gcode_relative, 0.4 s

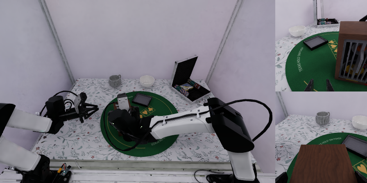R 262 87 170, 91 28 -30, 29 -96 -1, 95. L 303 237 135, 50 -85 -17, -86 -50 -5, 18. Camera -167 -1 655, 76 2 -65, 2 -100 0

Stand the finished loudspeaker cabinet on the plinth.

T1 G91 G1 X2.5 Y0.4 Z-0.7 A0.1 B-0.8 C0.0 S94.6
T2 G91 G1 X6.2 Y2.2 Z-0.1 A-1.4 B-0.7 C1.6 S17.7
